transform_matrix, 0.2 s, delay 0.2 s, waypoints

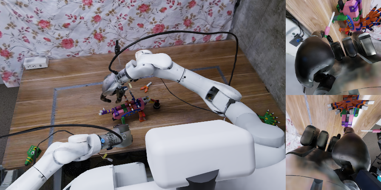R 480 160 200, -7 -6 -100, -43 -90 8, 22, tips 2 -156 237, 3 -186 238, 9 -149 145, 31 -152 139, 49 -153 126. L 330 146 96, 47 12 -87, 39 -92 9, 11, tips -29 161 222, -29 182 220, -17 158 128, 3 162 122, 21 171 111. Camera -174 120 1060, 61 -9 -78, -15 -99 0
right matrix: 0.899 -0.433 -0.067 0.480 -0.437 -0.898 -0.057 0.160 -0.035 0.081 -0.996 0.200; gripper: 0.022; thumb: 0.002 -0.156 0.237; index: 0.003 -0.186 0.238; middle: 0.009 -0.149 0.145; ring: 0.031 -0.152 0.139; little: 0.049 -0.153 0.126
left matrix: 0.792 0.387 0.472 0.330 0.380 -0.918 0.115 0.146 0.477 0.088 -0.874 0.096; gripper: 0.011; thumb: -0.029 0.161 0.222; index: -0.029 0.182 0.220; middle: -0.017 0.158 0.128; ring: 0.003 0.162 0.122; little: 0.021 0.171 0.111

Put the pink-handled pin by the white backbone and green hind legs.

left matrix: 0.803 0.321 0.502 0.351 0.327 -0.942 0.079 0.100 0.499 0.100 -0.861 0.113; gripper: 0.000
